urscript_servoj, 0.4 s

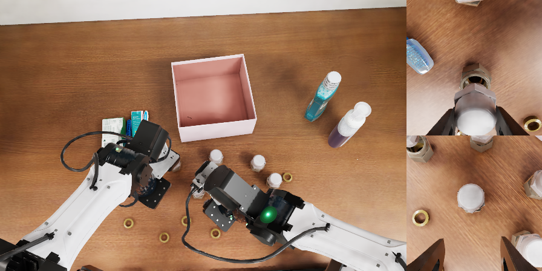R joints 54 76 39 -23 3 6, 194 1 86, 33 37 -87, 74 -67 0, 44. L joints -25 83 49 -53 -1 11, 219 149 70, 6 -2 -100, -58 -82 -1, 31. Camera 18 17 894, 37 0 -93, -4 -100 -2
servoj([0.9404, 1.3230, 0.6888, -0.3975, 0.0549, 0.1013]) # right
rq_move(139) # right
servoj([-0.4348, 1.4501, 0.8594, -0.9184, -0.0099, 0.1899]) # left
rq_move(172) # left

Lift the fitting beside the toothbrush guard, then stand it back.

rq_move(137) # right
servoj([-0.4296, 1.4980, 0.8557, -0.9132, -0.0038, 0.0933]) # left
rq_move(205) # left
